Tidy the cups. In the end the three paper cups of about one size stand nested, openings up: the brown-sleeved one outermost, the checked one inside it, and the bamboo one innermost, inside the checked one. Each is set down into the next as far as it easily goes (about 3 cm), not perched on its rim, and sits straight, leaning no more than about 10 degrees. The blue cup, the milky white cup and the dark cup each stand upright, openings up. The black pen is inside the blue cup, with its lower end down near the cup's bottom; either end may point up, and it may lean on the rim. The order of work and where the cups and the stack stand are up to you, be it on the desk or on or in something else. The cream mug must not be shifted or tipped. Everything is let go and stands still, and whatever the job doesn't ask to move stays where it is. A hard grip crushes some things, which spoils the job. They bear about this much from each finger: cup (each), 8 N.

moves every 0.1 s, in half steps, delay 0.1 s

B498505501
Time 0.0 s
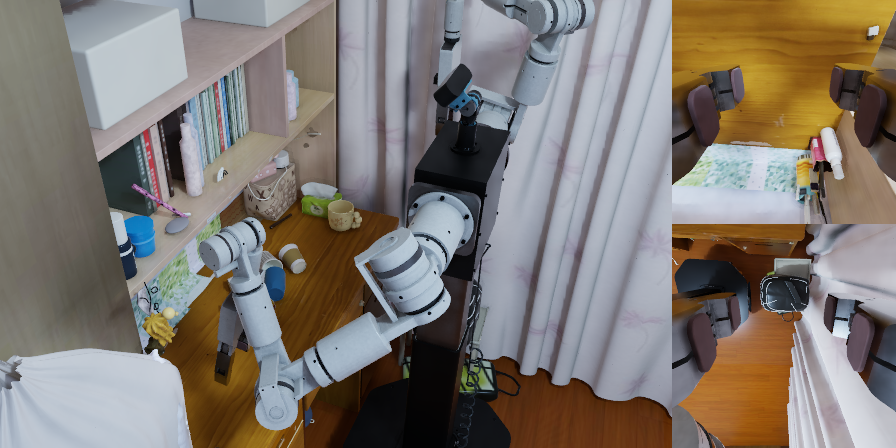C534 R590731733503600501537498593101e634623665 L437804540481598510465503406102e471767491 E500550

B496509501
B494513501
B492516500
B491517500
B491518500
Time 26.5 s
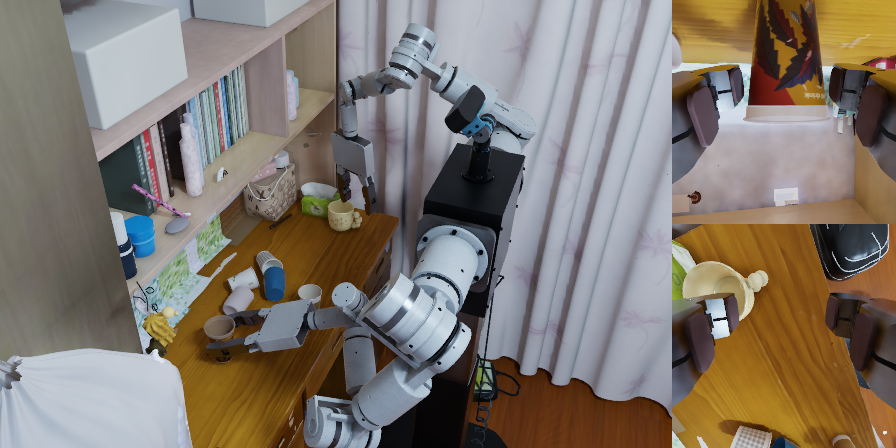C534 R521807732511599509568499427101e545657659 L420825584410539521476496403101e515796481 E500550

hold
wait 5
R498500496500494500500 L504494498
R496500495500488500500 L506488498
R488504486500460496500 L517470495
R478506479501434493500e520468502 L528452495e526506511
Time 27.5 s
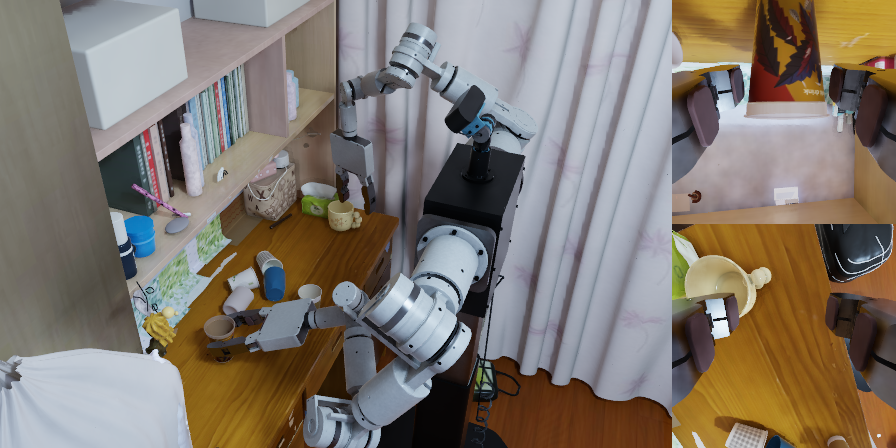C534 R519807731510599511579499439101e546656659 L421821584410539521476496403101e516796482 E500550

R470506469501420491500e524462505 L528434495499498503500e527504519
R464506461500414489500 L528428490
R468506466502414488500 L503434497495500504500
R469506467503414486500e513480501 L478442499492500508500
R468508466504416483500e511484506 L436466503490498513500
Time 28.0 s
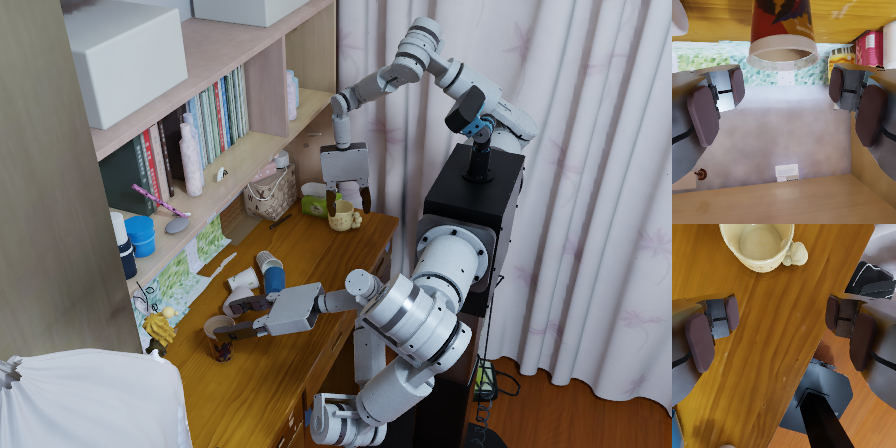C534 R512809723509597522598487516101e550651657 L424805581409537518477491403101e516795486 E500550

R465508463501414482500 L398486506488496514500
R465506463501414482500 L384492498485498515500
R466506464503418481500 L384490497485502517500
R465506463505418481500 L418480485490512517500
R462506462504416479500e499496509 L450468473492518518500
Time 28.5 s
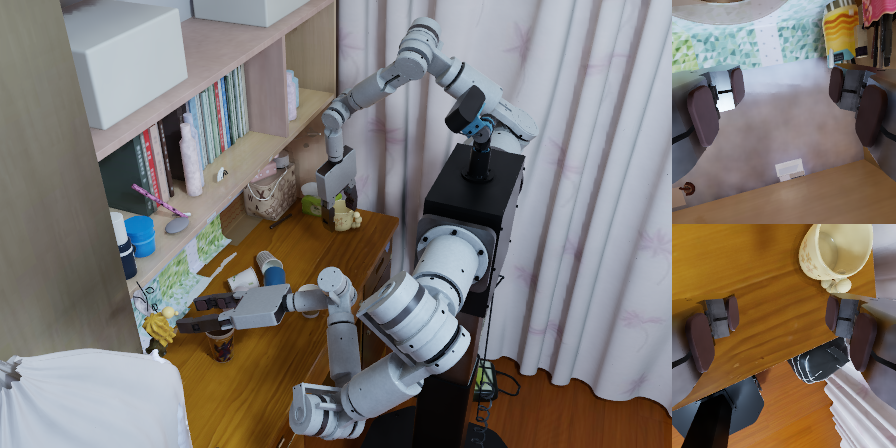C534 R503811715505595531552471580101e551649656 L397800582405524518477478405101e506792482 E500550

R459506459502418480500e498496516 L480466467495518515500
R457506455502418480500 L499468466498520512500
R456504453505418481500 L501480478499514509500e508500427
R453504450505416481500 L497494484498504505500e517504469
R450504447506416482500e498500510 L501500493
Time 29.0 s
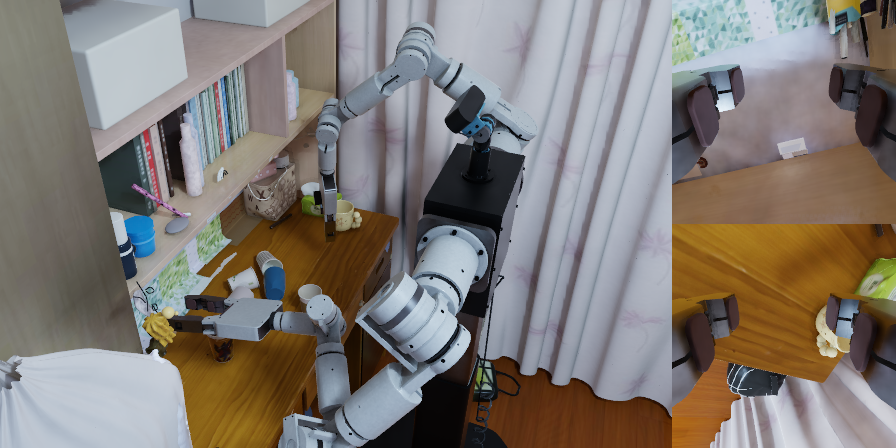C534 R491812703497593536472465589101e550649656 L396794576406516530467473410101e501791463 E500550

R447502446506418484500e497500514
R443502437508418484495
R439500437510418487495
R432500431511414489500
R431500427514414492500 Le516508502
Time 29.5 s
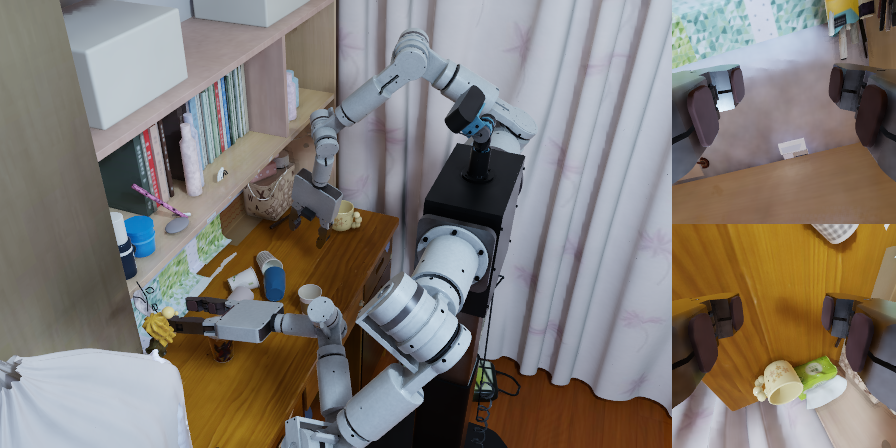C534 R474812688480591535412467535096e549649656 L396794575406516530467473410101e503791462 E500550

R428504426517416493500 Le519508503
R425506429519416494500e487514510
R439512447516436498500e484518513
R455520465510458498500
R475518482506478498500
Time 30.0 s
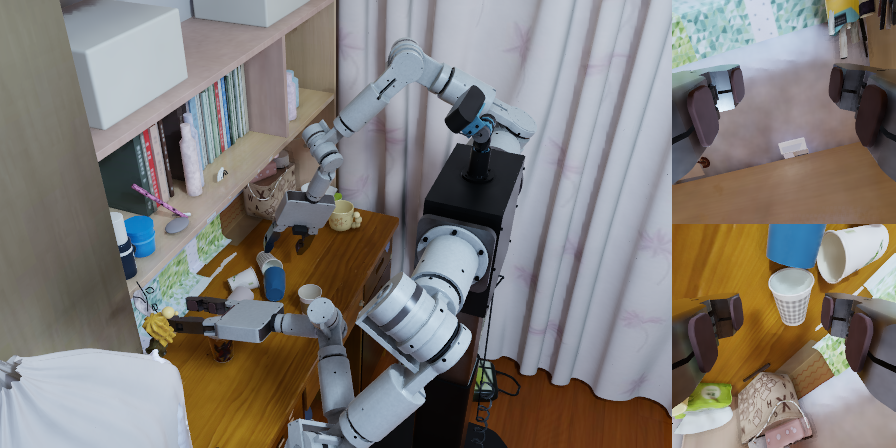C534 R457814673463588530409471472096e547652656 L396794575406515530467472410101e505792462 E500550

R491514495502494499500
R496506500 Le517506504
Le515506505
hold
hold
